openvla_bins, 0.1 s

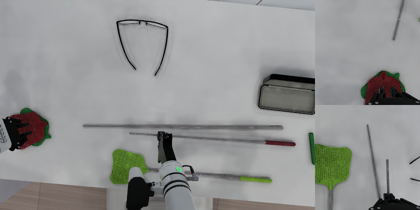R 11 84 795, -15 -47 87, 14 -88 -46, 4. L -373 69 823, 26 -13 96, 31 95 4, 19. Camera 860, -2 5 -100

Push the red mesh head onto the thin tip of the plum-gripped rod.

128 128 128 128 128 128 0 129 128 128 128 128 128 82
